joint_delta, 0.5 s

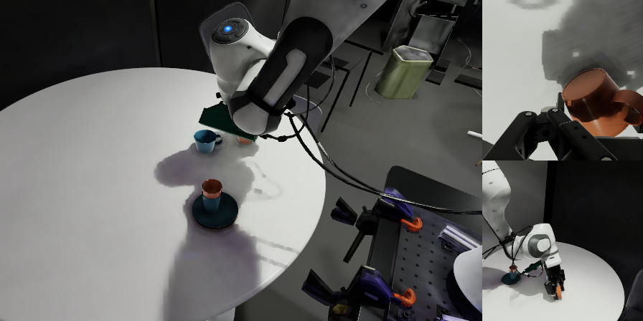R joints 20 44 -31 -115 -5 156 89, 591 -184 21, 1 -40 -92, 100 6 -1, 64. Camera 338 429 519, 28 -68 -68, -88 -46 10

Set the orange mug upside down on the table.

R725632332480433505691501
